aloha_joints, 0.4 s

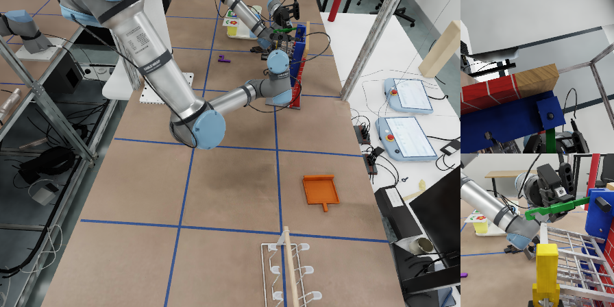R joints 50 -51 74 -4 132 17, 565 -69 274, 10 86 -50, 99 -12 0, 24. L joints -49 -145 -33 -237 -109 -112, 630 98 324, 20 -98 10, -27 4 96, 13. Camera 403 -1124 972, -2 58 -82, 100 6 1
[-0.863, -2.524, -0.583, -4.132, -1.906, -1.947, 0.15, 0.867, -0.894, 1.287, -0.063, 2.299, 0.291, 0.28]

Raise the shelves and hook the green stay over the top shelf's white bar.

[-0.852, -2.582, -0.452, -4.242, -1.881, -1.844, 0.00, 0.867, -0.894, 1.287, -0.063, 2.299, 0.291, 0.00]
